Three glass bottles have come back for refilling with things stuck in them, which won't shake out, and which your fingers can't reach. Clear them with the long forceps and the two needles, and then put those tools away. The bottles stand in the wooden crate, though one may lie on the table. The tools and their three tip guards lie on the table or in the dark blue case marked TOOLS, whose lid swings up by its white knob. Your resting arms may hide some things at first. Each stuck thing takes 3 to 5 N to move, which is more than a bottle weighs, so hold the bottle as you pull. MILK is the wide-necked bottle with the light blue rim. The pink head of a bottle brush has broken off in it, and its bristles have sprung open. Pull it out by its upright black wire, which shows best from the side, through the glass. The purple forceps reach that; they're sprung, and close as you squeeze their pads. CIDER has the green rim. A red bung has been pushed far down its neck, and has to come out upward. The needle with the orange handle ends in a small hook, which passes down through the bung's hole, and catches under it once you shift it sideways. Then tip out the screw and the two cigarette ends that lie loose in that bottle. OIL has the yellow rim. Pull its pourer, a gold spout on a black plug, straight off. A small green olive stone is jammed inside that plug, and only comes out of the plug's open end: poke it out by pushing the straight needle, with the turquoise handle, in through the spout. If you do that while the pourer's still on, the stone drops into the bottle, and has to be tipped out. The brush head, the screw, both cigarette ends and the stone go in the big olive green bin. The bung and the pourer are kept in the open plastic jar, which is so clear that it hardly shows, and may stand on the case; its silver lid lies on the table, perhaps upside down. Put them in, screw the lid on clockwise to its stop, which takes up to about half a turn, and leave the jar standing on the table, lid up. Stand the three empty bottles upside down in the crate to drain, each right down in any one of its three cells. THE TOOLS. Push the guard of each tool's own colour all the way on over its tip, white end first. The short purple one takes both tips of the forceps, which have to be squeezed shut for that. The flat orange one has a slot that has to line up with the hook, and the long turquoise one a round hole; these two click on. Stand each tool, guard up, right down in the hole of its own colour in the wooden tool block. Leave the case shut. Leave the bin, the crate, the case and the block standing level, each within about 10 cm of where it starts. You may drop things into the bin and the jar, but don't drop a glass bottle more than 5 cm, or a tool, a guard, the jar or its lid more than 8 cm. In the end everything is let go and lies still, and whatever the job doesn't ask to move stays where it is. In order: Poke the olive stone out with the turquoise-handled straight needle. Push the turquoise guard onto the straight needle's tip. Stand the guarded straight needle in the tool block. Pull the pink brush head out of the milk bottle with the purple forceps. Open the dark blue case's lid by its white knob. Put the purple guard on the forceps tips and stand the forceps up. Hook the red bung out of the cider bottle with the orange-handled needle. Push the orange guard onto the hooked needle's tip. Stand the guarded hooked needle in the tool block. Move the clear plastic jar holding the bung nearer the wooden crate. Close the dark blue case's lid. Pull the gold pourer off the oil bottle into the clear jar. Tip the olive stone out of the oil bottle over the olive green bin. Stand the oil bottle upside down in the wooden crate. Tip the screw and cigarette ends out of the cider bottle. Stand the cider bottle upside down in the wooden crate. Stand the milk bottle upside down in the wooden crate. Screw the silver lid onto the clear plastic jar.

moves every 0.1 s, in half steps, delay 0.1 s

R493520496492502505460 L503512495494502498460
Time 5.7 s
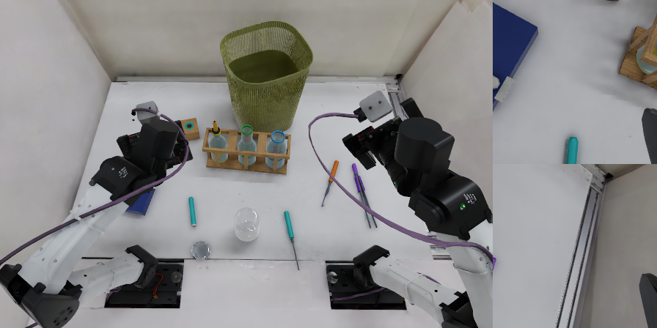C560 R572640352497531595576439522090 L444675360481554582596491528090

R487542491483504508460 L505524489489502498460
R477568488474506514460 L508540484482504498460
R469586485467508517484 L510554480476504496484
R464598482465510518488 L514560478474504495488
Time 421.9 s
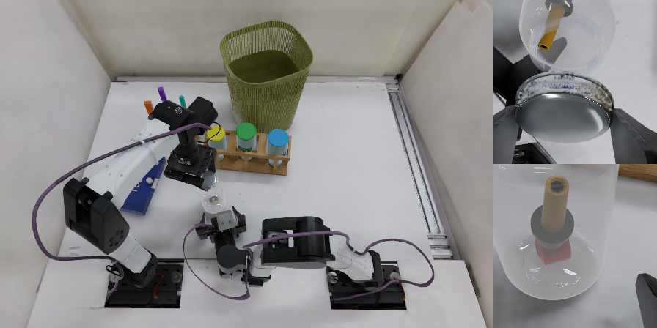C560 R477726341478501598598499522085 L472695347500600500529500596052

R469498530499494504500
R469496523501492506500
R471496519501492506500
R474496519500494507500
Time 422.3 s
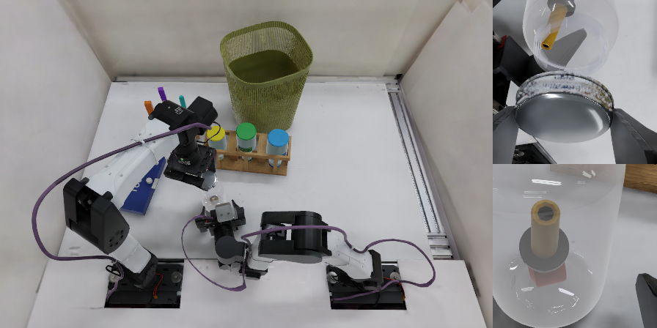C560 R476727346477501597597499523085 L472695347500600500529500596052

R476494518500494507500
R474490519500496507500
R475490517500494507500
R476492511500496507500
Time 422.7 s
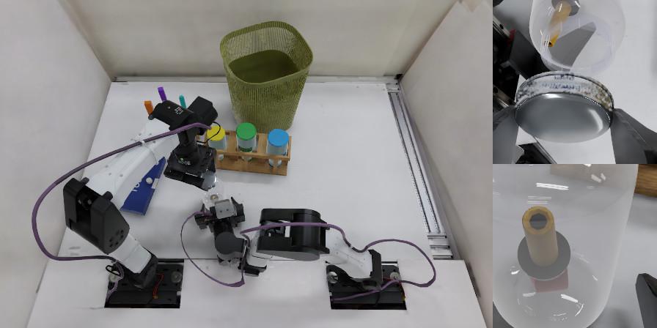C560 R475727348477501597597499523085 L472695347500600500529500596052

R480492506500494507500
R480492501500496507500
R480492501500496507500
R480490501500496507500
R480490501500496507500
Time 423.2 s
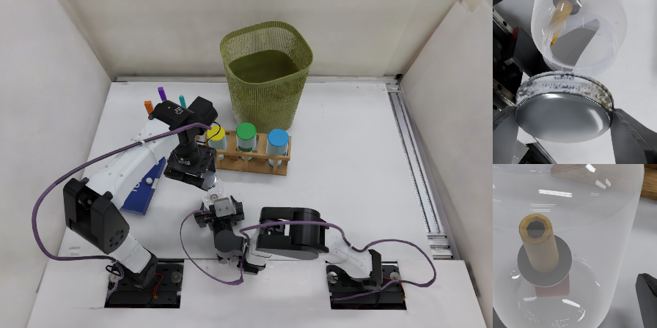C560 R474728349477501597597499523085 L472695347500600500529500596052

R483492501500496507500
R490494501
R496498499
hold
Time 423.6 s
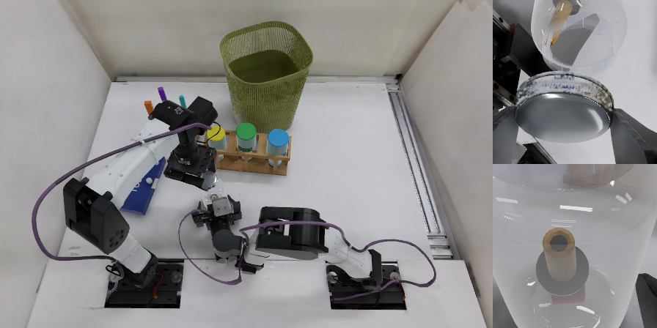C560 R472726349475500597597501525085 L472695347500600500529500596052

hold
hold
hold
R502500501501500498472
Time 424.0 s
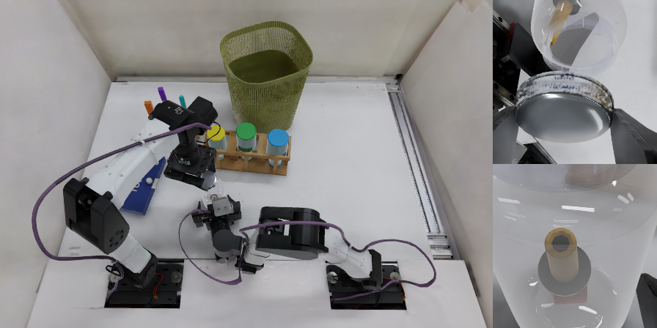C560 R472726349475500597597502525085 L472695347500600500529500596052

R502500501501500498472
R500500500500500500479
R500500500500500500490
R500500500500500500490
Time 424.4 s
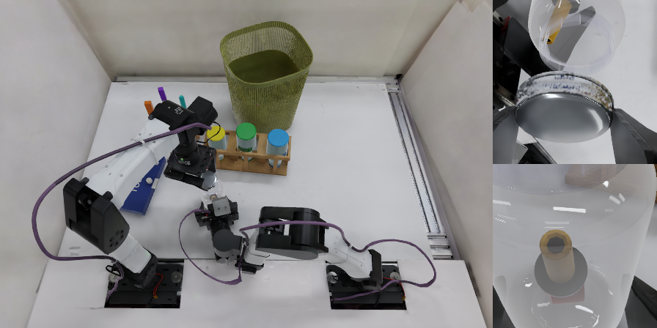C560 R472726349475500597597502525068 L472695347500600500529500596052

R500500500501500498490
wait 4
L502508504
L503516507497500501490
L505528508494498501490
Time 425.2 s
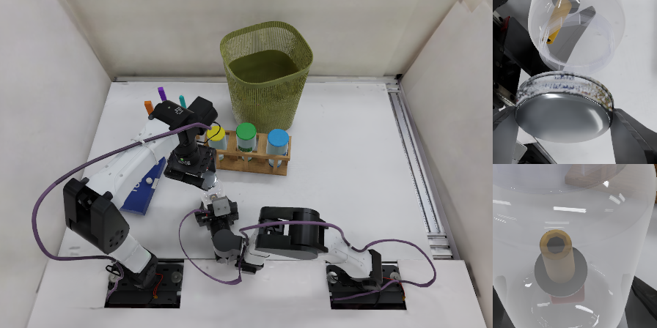C560 R472726349475500597597502525068 L472695348500600500529500596052

L503538509492498502490
L503544509492498502490
L501546506492498502490
L497542501493500503490
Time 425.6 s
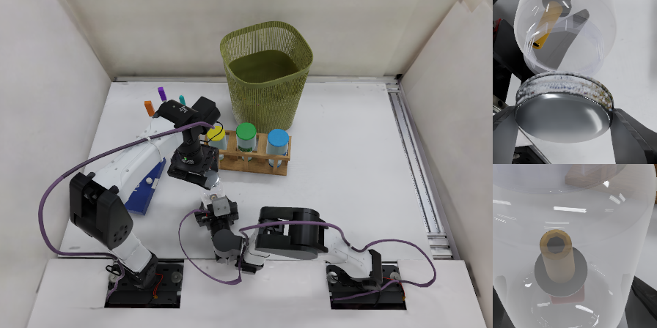C560 R472726349475500597597501525068 L474699350500600498528502596052

L495540497494500501490
L493536496
L493534493
L493530496
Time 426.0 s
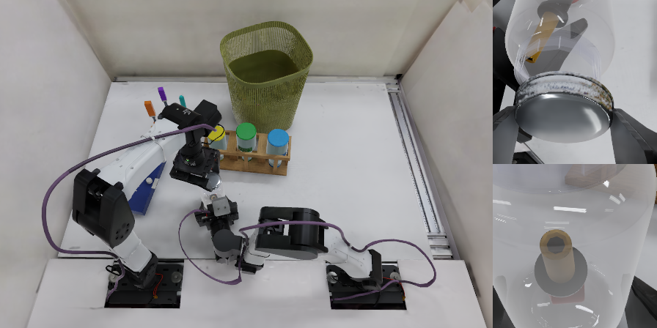C560 R472726349475500597597501525068 L474702350500600497528503596052

L494530494
L493530493
L493532493
L493528493
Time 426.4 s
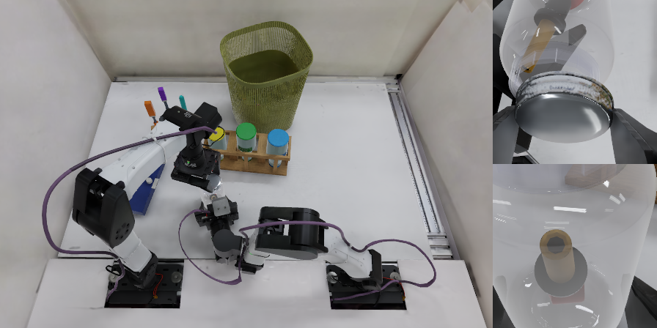C560 R472726349475500597597501525068 L474704350500600497528503596052

L493524493
L493522493
L493522493
L493522493
L493522493
L496520495
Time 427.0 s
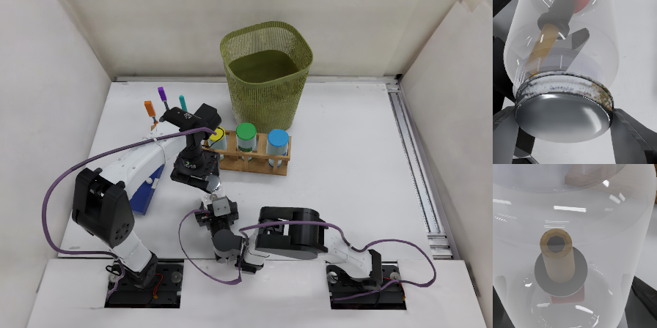C560 R472726349475500597597502525068 L473705349499600496528504596052

L502516501
L503510499
L501508498
L501504498
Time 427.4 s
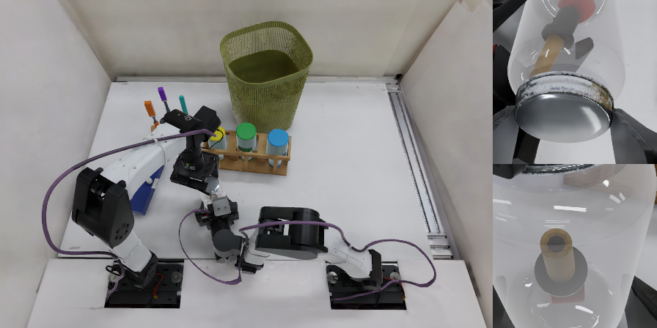C560 R472726349475500597597502525068 L473707349499600496528504596052

hold
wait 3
L501504498
L501508498
L501510498
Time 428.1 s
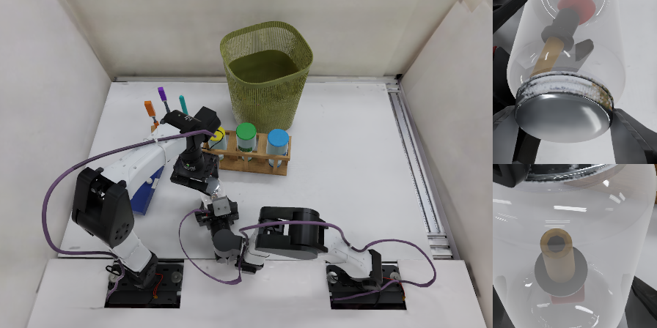C560 R472726349475500597597502525068 L473708349499600496528504596052

L501510498
L501508498
L501510498499508502490
L500510500499516502490
L500508500499530502490
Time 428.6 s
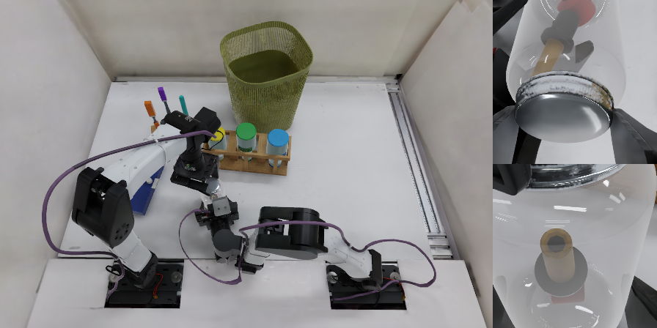C560 R472726349475500597597502525068 L473708349499600496530504595052

L503508499499544502490
L503508499499554502490
L503504499498558503490
L503502499498562503490
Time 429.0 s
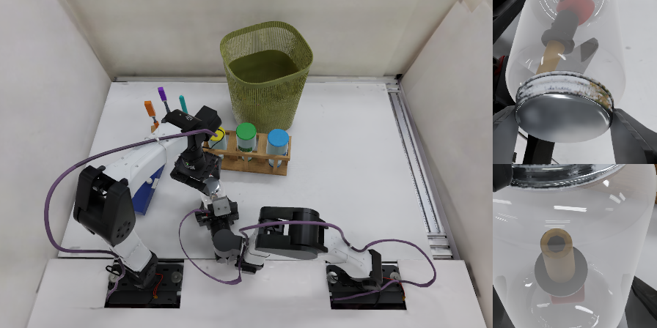C560 R472726349475500597597502525068 L473708350499600497547503588052

L503500499499564504490
L504500501501564503490
L504498501501564503490
L504498501501566503490
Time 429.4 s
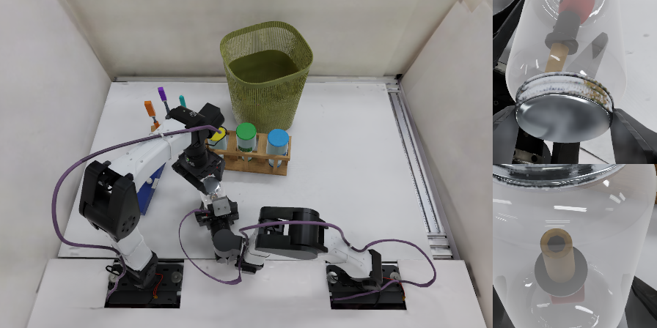C560 R472726349475500597597501525068 L473708350498600496569504572052

L504494501501566503490
L504494501503566502490
L504496501503566502490
L506496499503566502490
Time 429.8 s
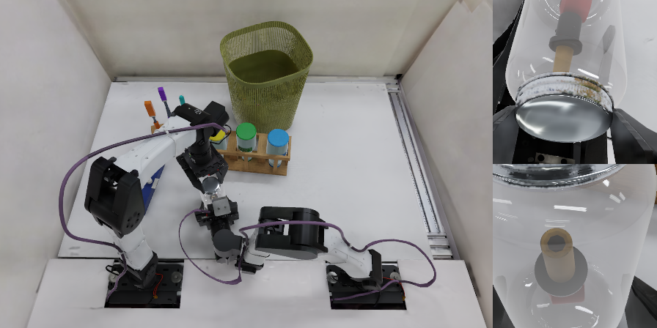C560 R472726349475500597597501525068 L473708350497600497588504547052

L506494499501566503490
L507496500501566503490
L507498500501566503490
L507500500502566501490
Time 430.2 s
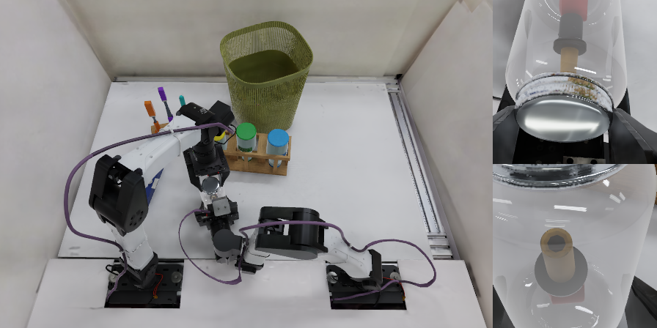C560 R472726349475500597597501525068 L473708350495600498598505521052

L507498500502564501490
L507498500502566501490
L507498500500566500490
L507498500500568500490
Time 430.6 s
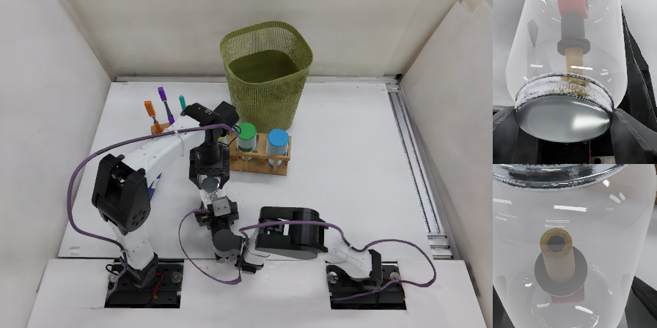C560 R472726349475500597597501525068 L473708350495600500600505500052

L500500500500500500490
L500500500500500500490
hold
hold
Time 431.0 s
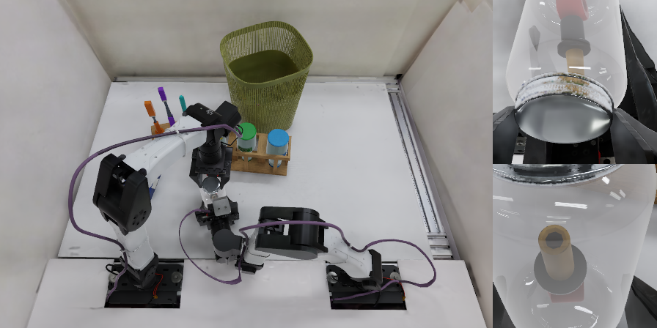C560 R473726349476500597597501524068 L473708350496600501600504495052

L499496497
L499494497
L499494497
L499494497
L499494497
L499494497
L499494497
L501494498
L501494498
L503494499
L503494502
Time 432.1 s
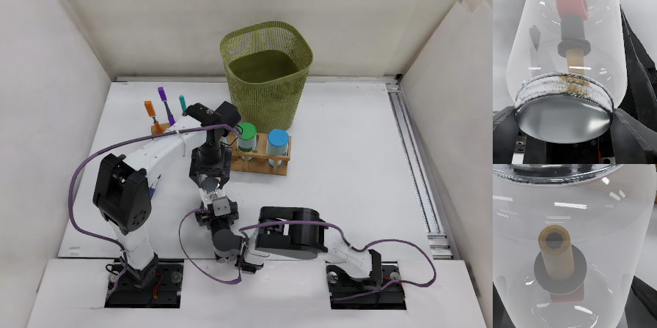C560 R472726349475500597597502525068 L473708350495600501600505496052

L503496502
L503496502
L503496502
L503496502
L503496502
L503496502
L503496502
L503496502
L503496502
L504496501
L503498499
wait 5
L501502498
L501504498
L501504498
L501504498
L501504498500500500517
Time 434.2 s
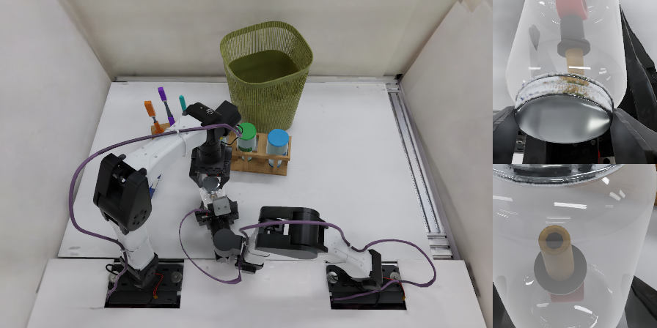C560 R472726349475500597597502525068 L473708351495600501600505496052

L501504498500500500517
L501504498500500500515
L493504503
L490504505504500505500
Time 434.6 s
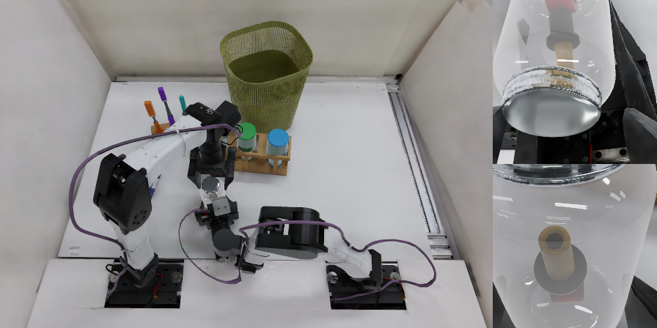C560 R472726349475500597597501525068 L474708350498600499600502496068

L490504505503500507500
L491504503503500507500
L491504503503500507500
L492504502
L493504500
